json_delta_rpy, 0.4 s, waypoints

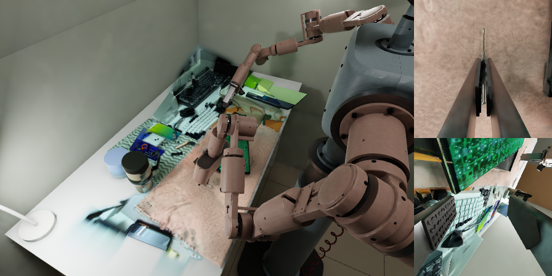R 504 -280 88, 13 85 -51, -24 53 81, 60. L 404 151 30, 19 -2 -98, -14 -99 -1, 3. Camera 137 677 822, 32 -65 -69, -90 -44 0

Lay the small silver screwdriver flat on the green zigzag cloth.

{"right": {"position": {"x": 0.1, "y": 0.1, "z": 0.1}, "rotation": {"roll": 0.0, "pitch": -0.1, "yaw": 0.0}, "grip": 0.73}, "left": {"position": {"x": 15.5, "y": -4.1, "z": 43.4}, "rotation": {"roll": -0.5, "pitch": -0.4, "yaw": 0.1}, "grip": 0.00}}
